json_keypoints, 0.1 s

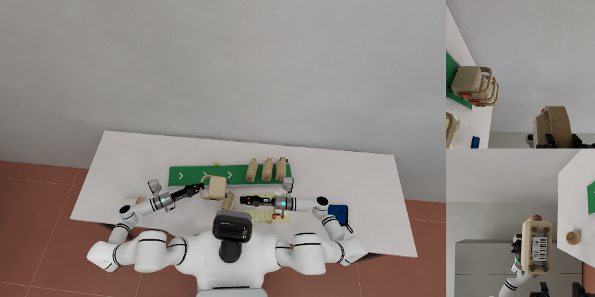R 240 -59 294, 9 99 -9, 0 -9 -100, 35. L 297 127 308, 40 -91 -2, 3 -1 100, 22. Camera -120 2 1398, 49 2 -87, 1 -100 -2
{"right": {"points": [229.1, -177.7, 305.4, 239.9, -56.2, 321.6, 240.1, -61.2, 267.3]}, "left": {"points": [248.6, 236.5, 310.6, 297.8, 126.5, 328.7, 296.5, 127.1, 286.8]}}

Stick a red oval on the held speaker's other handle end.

{"right": {"points": [226.1, -196.4, 303.6, 237.0, -73.8, 301.7, 237.5, -87.0, 248.4]}, "left": {"points": [257.1, 232.6, 325.2, 307.0, 123.1, 319.2, 304.1, 124.7, 299.5]}}
